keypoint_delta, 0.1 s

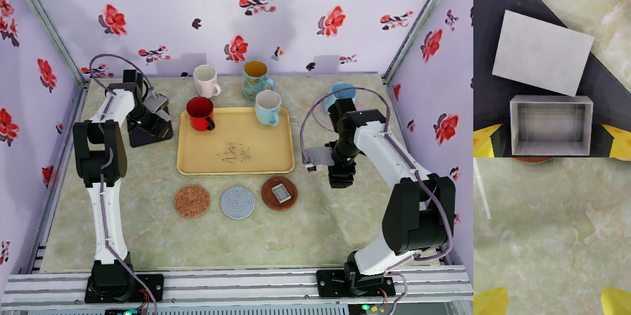R 275 835 445, 1 100 4, -1 -4 100, 65. L -281 938 667, 15 96 22, 86 -2 -51, 66. Camera 955, 0 86 51, 100 0 0

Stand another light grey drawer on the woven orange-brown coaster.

R500500500500500496500500504 L503498505494499507506497501
